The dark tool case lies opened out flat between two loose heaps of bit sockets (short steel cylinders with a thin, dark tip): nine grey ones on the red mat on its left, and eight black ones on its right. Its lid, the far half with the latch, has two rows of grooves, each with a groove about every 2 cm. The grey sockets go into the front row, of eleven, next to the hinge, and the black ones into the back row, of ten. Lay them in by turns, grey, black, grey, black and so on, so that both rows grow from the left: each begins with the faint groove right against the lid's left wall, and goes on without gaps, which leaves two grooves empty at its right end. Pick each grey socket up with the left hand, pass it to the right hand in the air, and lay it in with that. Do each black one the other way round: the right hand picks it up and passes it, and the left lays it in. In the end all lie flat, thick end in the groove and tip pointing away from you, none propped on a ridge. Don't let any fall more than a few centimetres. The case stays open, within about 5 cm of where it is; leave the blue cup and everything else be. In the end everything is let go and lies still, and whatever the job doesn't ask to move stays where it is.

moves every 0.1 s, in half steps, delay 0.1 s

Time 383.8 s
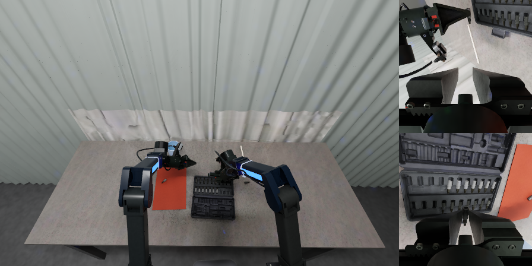C548 R527734369470594514405471492011 L497708381586547522448581528022

R539570480493524452490 L500500496
R527552490497514478490 L502500496
R516536499500508494490
R510528503
R508520502
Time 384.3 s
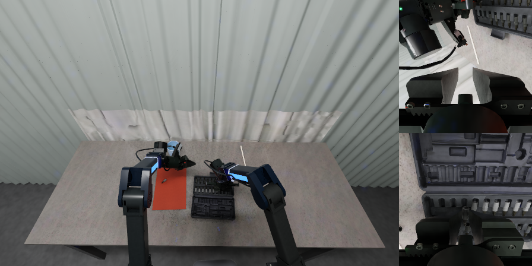C548 R532747365499599512400498503011 L496708380586547521449581528022

R508516502
R506514500
R506514498
R508510498
R508508498
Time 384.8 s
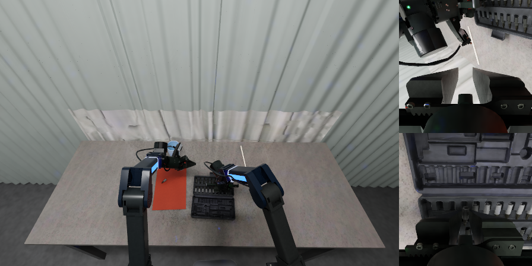C548 R532751365498599512400498503011 L496708380586547521449581528022

R508506498
R508506498
R508504498
R508504498
R506502498
R504502498
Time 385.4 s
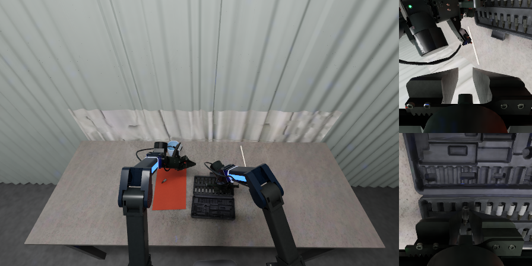C548 R533751365499599512400499504011 L496708380586547521449581528022

hold
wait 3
R500500500500500500514
R500500500500500500505
hold
R500498500
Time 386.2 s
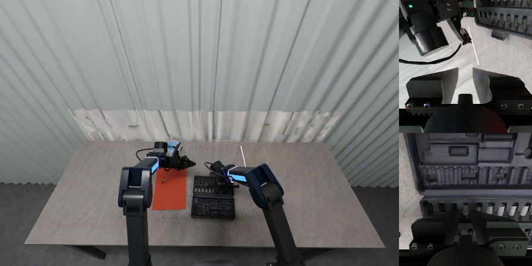C548 R533751365500599512400499505017 L496708380586547521449581528022

R500478500
R500456500
R519440511498526504500
R537438520498554508500
R576458532493586510500
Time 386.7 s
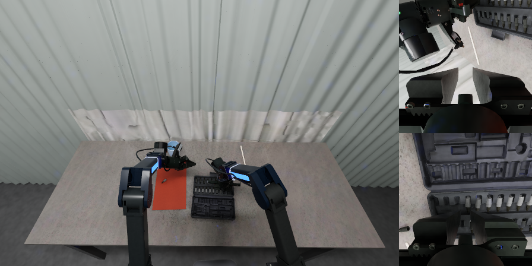C548 R535744366500599511401499515016 L496708380586547521449581528022

R600474540489604513500
R614492545489612513500
R614508543489612511500
R596524534490604507500
R584532529490596507500
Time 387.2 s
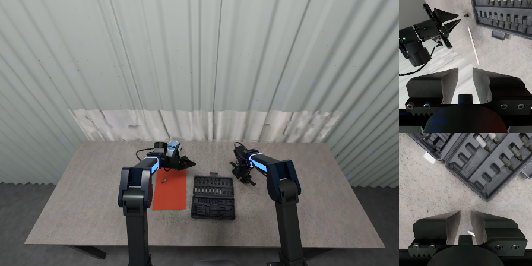C548 R561741377500600505445496583016 L496708380586547521449581528022

R553538519492566506500
R529540510494540504500
R506524502498518502500
R494508502500506502500
R494498504
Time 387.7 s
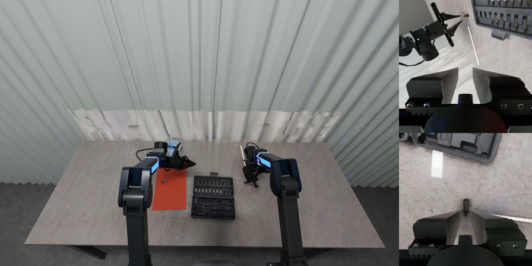C548 R572749380500600500482500598016 L496708380586547521449581528022

R496498500
R496498500
R496498500
R496498500
hold
hold
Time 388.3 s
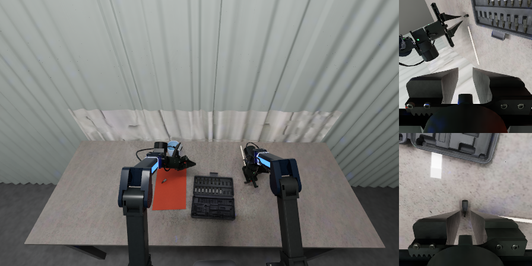C548 R571749381500600500483499598016 L496708380586547521449581528022

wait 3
R500522500
R500544500
R500546500
R500534500
R500516502
R500508502
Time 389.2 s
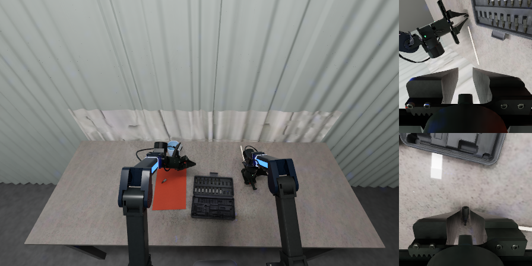C548 R571756381500600500483500598016 L496708380586547521449581528022

R500504500
hold
R500502500500500500484
R500502500500500500484
R500502500500500500489
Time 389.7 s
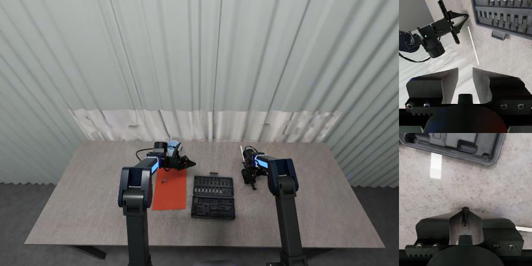C548 R571756381500600501483499598011 L496708380586547521449581528022

R500502500500500500489
R500500500500500500489
hold
R500478500
R500456500
R488434499503478514490
R474420501506458526490
R444416499516434539490
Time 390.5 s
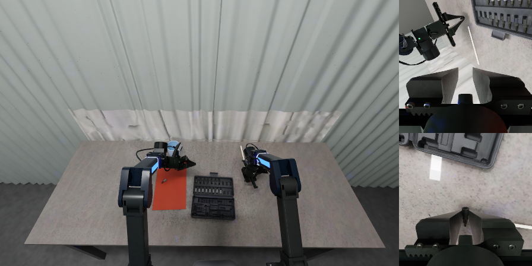C548 R569748381494600501476497597011 L496708380586547521449581528022

R420412495523420547490
R398416496533412550490
R390420498541412550490
R386424499551418549490 L510502503
R382426501557422549490 L520502507
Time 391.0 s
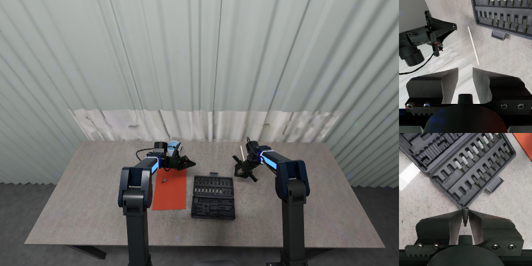C548 R550731379455589506433462563011 L497708380586547521449581528022

R382428505567426548490 L529504512
R380428505573430546490 L535506516
R387434506576442544490 L533510516
R395438508574450542490 L531512516
R419450511562464534490 L521510515
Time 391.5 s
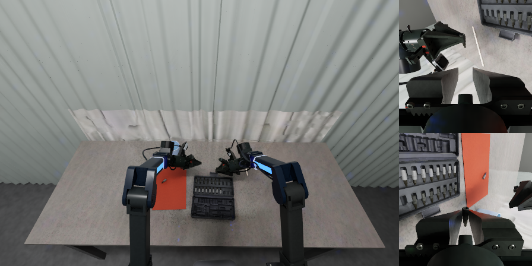C548 R523719378422562511438422498011 L504707381587546520450581530022

R437460512551474525490 L515510513
R465476510529486516490 L505508510
R486484507516492509490 L502508508
R496486504508496504490 L498508508
R498486504508498502490 L498508508
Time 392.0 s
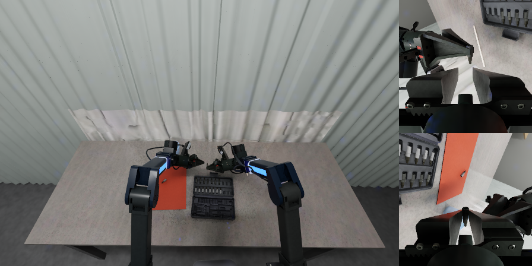C548 R513714380413548513450418471011 L507708382586546520450581529022

R498488504508498502490 L498508506
R498488504506498502490 L498508506
R500488502506498502490 L500506504
R498490502 L500504502
R500492502
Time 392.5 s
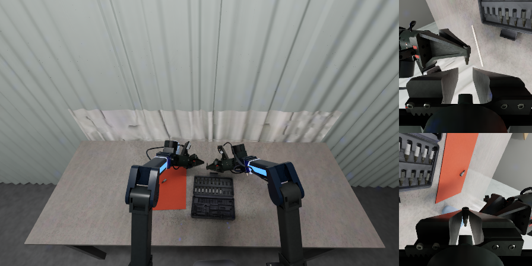C548 R513714380413547513451419468011 L507709383586547521449581528022

hold
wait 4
L520512505498500500500
L539524510496502500500
L540520508
L524510505
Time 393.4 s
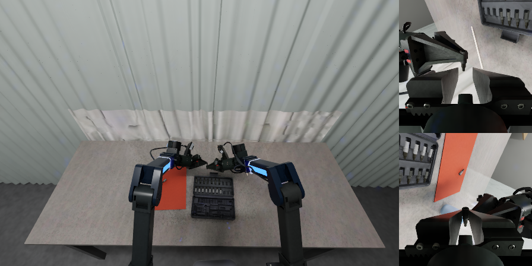C548 R513713380413547513452419467011 L512712384586548519449581528022

L506500506
L498498504
L496498504500498500479
L498498502500500500479
L498498502500500500491
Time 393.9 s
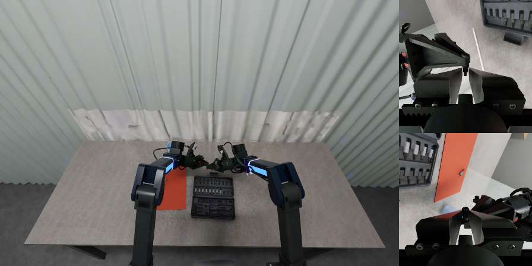C548 R513713380413547513451419468011 L514712384586547519449582528007

L496500502500500500495
L498500502500500500495
L498500500500500500495
R498500500500500500514
R500500500500500500512
R502500500500500500508
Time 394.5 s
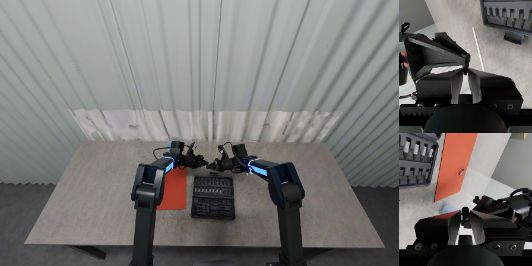C548 R513713380413547513452419467017 L514712385586547519449582527007

R502500498
R534488498 L506522496497498512495
R566480498 L512546495493498526495
R604476502 L538562496490496539495
R620478499 L556568495489494547495
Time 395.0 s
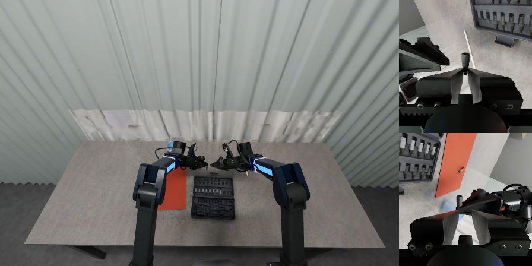C548 R521709381412546514452419467021 L515718385580557519440576524007

R626478497 L568566496489492551495
R624476497 L566566496487490551495
R622476495 L558570497487488553495
R623482493494496500500 L554574497487488553495
R613486490492496500500 L540574494487488549495
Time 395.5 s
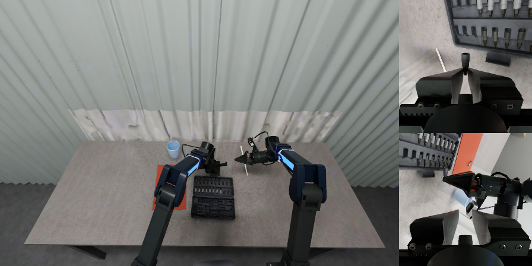C548 R555701384413546516451420466021 L533735385546587516412544517007

R603488488492496500500 L527574492487488543495
R575490486494496502500 L508560494492490528495
R555494487494496502500 L496548494495492512495
R523500489494496502500 L494532502498494504495
R505504488494498502500 L498524506
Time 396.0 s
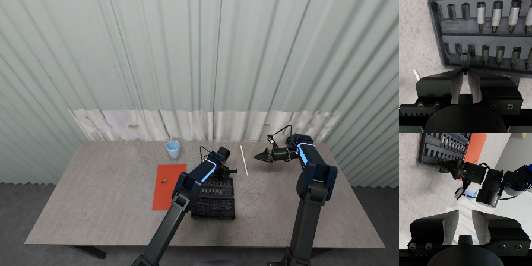C548 R573698385413546515451420466021 L538748383529595513405527512007

R497506490494498502500 L498520504
R496506492 L500516502
R496504494 L502512504
R496506494 L500512502
R498504496 L500510500
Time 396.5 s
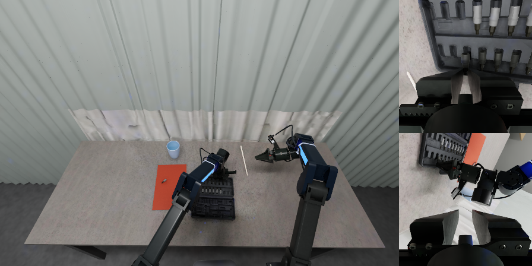C548 R573698384412546514452419466021 L537751383528595513404527511007

R498502496 L500506502
L500504502
hold
hold
hold
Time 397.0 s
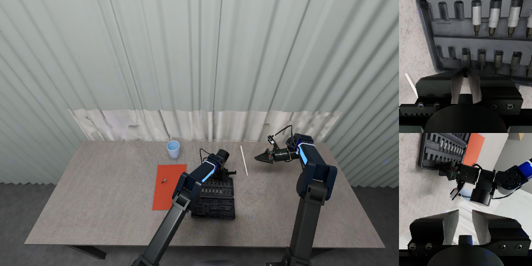C548 R573698384412546513452418468021 L537752383528595513404527511007

hold
hold
hold
hold
L500500500500500500514
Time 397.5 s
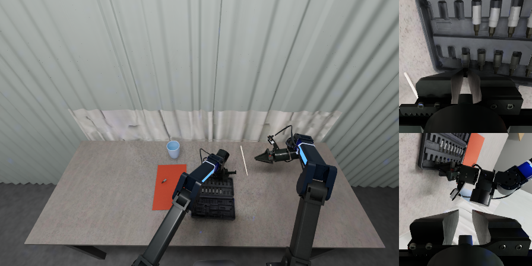C548 R573698384412546513452418468021 L537752384528595513404527510007

L500500500500500500511
L500500500502500500507
L500498500
L500476498
L502450502
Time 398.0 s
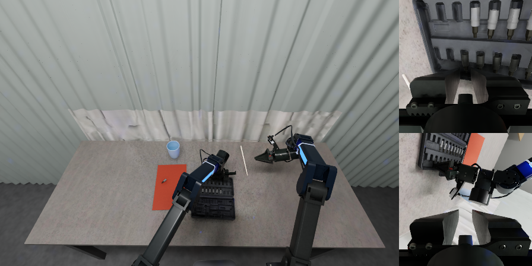C548 R573698383412546513452418468021 L537752383528595513404526510016

L478440501492478498500
L456442499482454497500
L416458499474426499500
L386472497470408498500
L374482499470400500500
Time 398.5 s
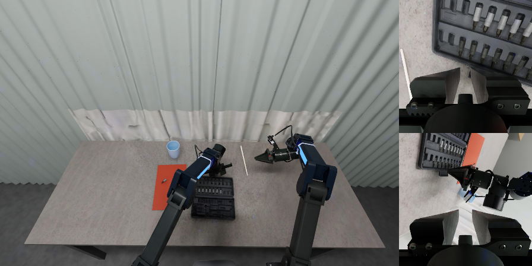C548 R573698383412546513452418468021 L528741383525596511406527477016

L376486501472398500500
L378492499474398501500
L378496495476398503500
L376498495478396505500
L376500495478396505500
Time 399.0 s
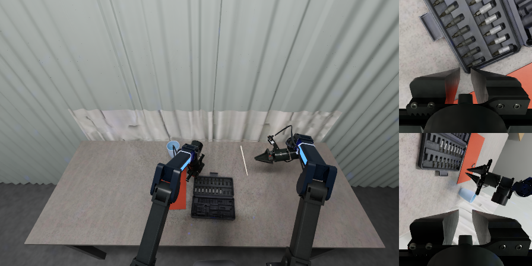C548 R573698383412546513452418468021 L499739385516598507454514412016

L376506495480396505500
L376508491482396507500
L376512491483396509500
L376516491485394509500
L388524490489402509500
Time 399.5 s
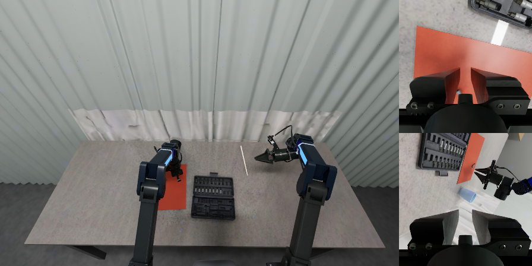C548 R573698383412546513452418468021 L471741387506600504534502406016

L401532486489410509500
L431538486492446506500
L457540487494476504500
L480524491496494502500
L493512490
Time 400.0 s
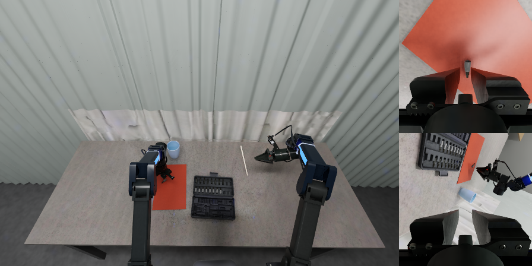C548 R573698383412546513452418468021 L452748387500600502574501432016

L499504490
L499504490
L499504490
L499504490
L497504490
L499504490
L498502494
hold
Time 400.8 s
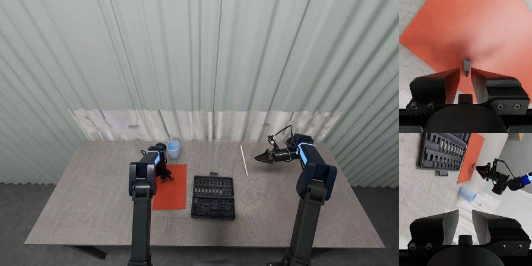C548 R573698383412546513452418468021 L452749386500600500574500432016

hold
hold
L500522500
L500542500
L500544500
L500532504
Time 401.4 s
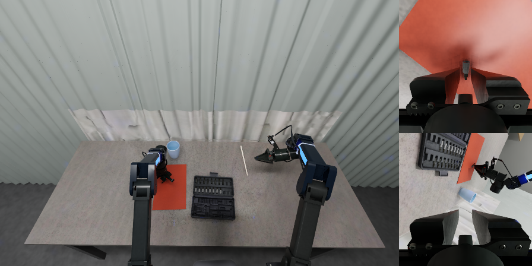C548 R573698383412546513452418468021 L452754385500600499574499432016

L500512508
L500504506
L500502506
L500500506
L500500504502498500484
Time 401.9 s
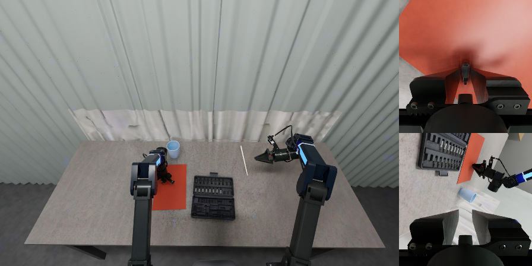C548 R573698383412546513452418468021 L452756385500600499574499432016

L500498504502498500484
L502498502500500500490
L500500500500500500490
L500500500500500500490
hold
L500478500
L500456500
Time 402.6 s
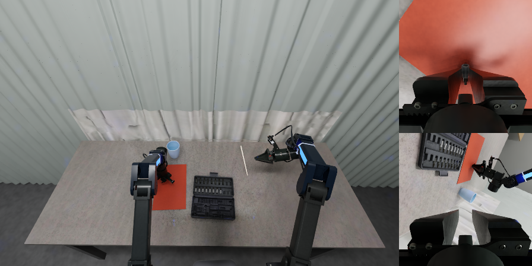C548 R573698383412546513452418468021 L452756385500600500574500433011

L510438501505526490490
L518430503509550480490
L544430499516578471490
L560430493520594465490
L578430496530602466490
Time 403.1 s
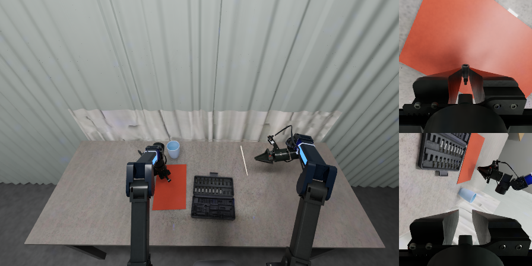C548 R573698383412546513452418468021 L457743384513599503548496413011

L586434497538604466490
L590438497546602467490
L592440499554600467490
R464508502 L592442501562594469490
R426514502 L594442503568592472490
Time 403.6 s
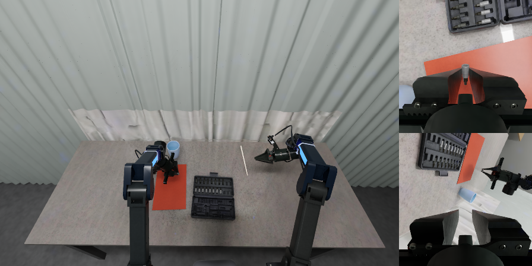C548 R572699383412546513452418469021 L478729380548587510470527408011

R383518507 L594442505576588472490
R363520512 L594442505582584473490
R357522516 L596444506588578473490
R359522518 L598442506592574475490
R373520519502506500500 L592446509591564477490
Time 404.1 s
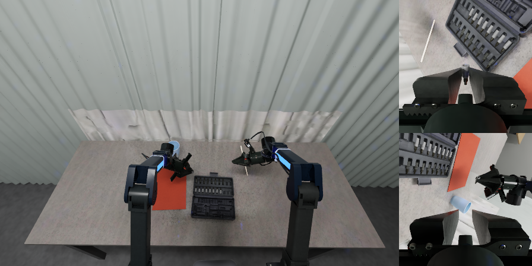C548 R538705382412547510453418467021 L499721378572567516439573469011

R383518517504506500500 L586448511587556477490
R413512515504506502500 L565456512573542482490
R433510514502506502500 L551462511561532485490
R469510514 L527472510537518490490
R489506511 L514476509520510493490
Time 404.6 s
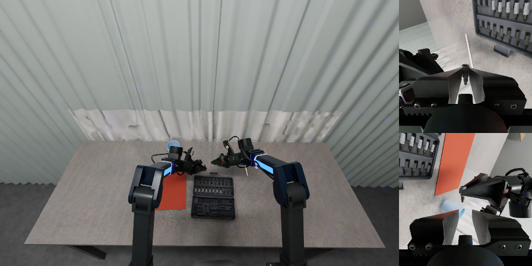C548 R519707383412546512453418467021 L511716379584551520446582521011

R503504510 L506484504510506495490
R504504508 L506484504510504497490
R504502508 L506484504508504496490
R502502508 L504486504508504496490
R502504506 L504488502506504496490
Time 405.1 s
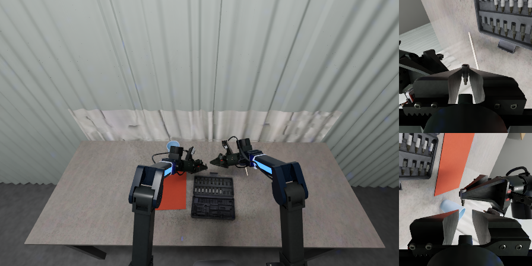C548 R518708383412546513452418468021 L512715380585549521447581525011

R502502504 L502490502504502496490
L502494502
L500496502
hold
hold
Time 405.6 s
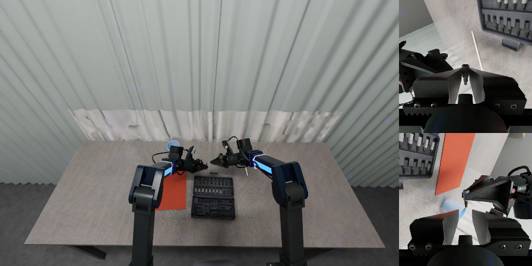C548 R518708384412546513452418468021 L513714380586547521449581528012

R476510503498500500500
R454522503494498500500
R458520502
R472512498
R492502504
R500502502
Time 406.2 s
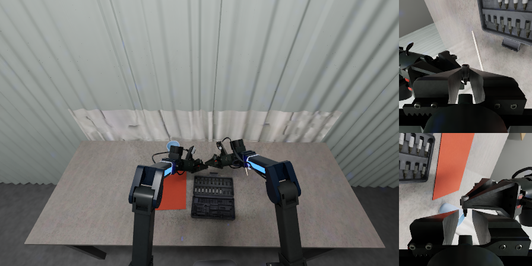C548 R511711385412547511452418469021 L513714380586547521449581528012

R500502498500500500478
R500500498500500500478
R500500498500500500492
R500502498500500500494
R500502498500500500494
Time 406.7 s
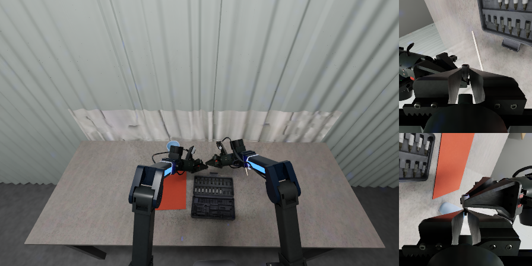C548 R511711385412547512452418469006 L513714380586547520449582528012

R500500498500500500494
hold
hold
L500498500502500500514
L500498500502500500512
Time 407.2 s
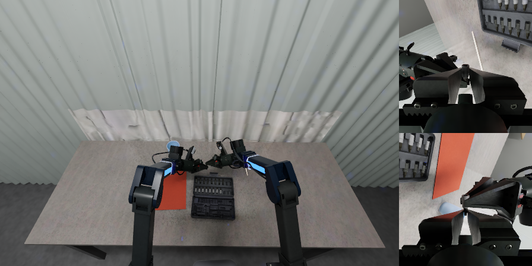C548 R511712385412547512452418469006 L513714380586547520449582528012

L498498500502500500509
hold
R520522493493506478494 L484494495
R541548484487510455494 L470486494
R566572470482516431494 L456480497
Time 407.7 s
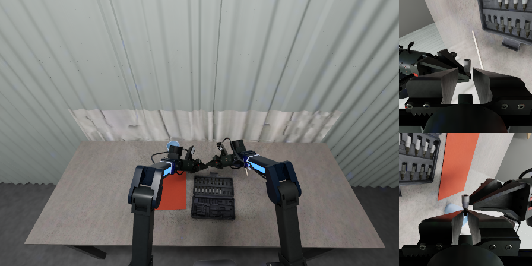C548 R514714384417554513444421473006 L511713380586546521449581528022

R583584457481522417494 L454482497
R591592453483526409494 L464488500
R591596453483530409494 L474492501
R576594460489530415494 L486496499
R564594468492530421494 L496500496
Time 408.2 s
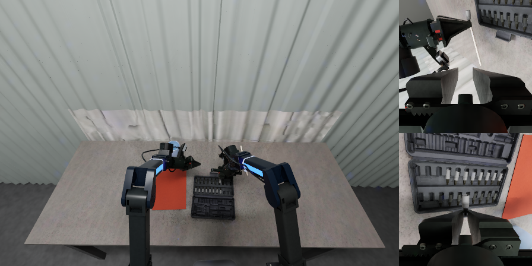C548 R532733374471595513404472495006 L502709381586546522449581528022

R543578478495520452494
R527558490499510478494
R518538503502506494494
R510530505
R506522502
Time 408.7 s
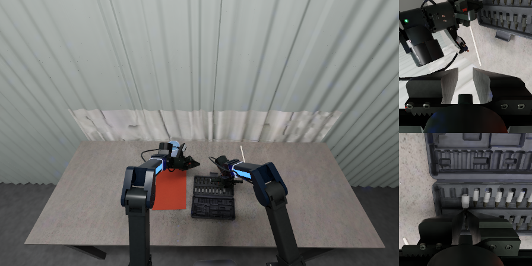C548 R538748370499599512400499504006 L502709380586546521449581528022

R506518502
R506516500
R506514500
R506510500
R506508500
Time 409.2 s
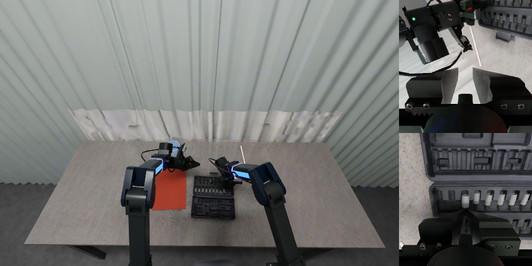C548 R538751370499599512400498504006 L502709380586546521449581528022

R506506500
R506506500
R506506500
R506506500
R506502500
hold
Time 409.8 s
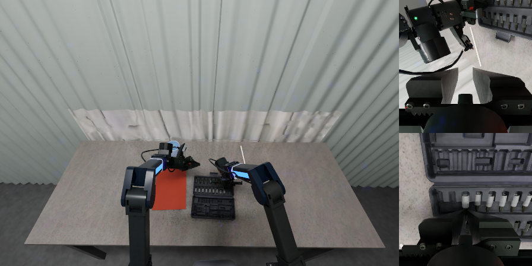C548 R538752370500599512400499505006 L502709380586546521449581528022

hold
hold
hold
R500500500500500500514
R500500500500500500510
R500500500500500500506
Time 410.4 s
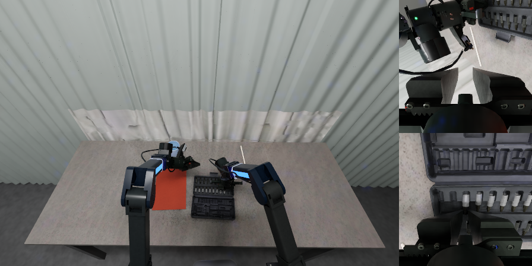C548 R538752370500599512400499505012 L502709380586546521449581528022

R500498500
R500478500
R500456500
R512428495510498501524
R525414491520494499524
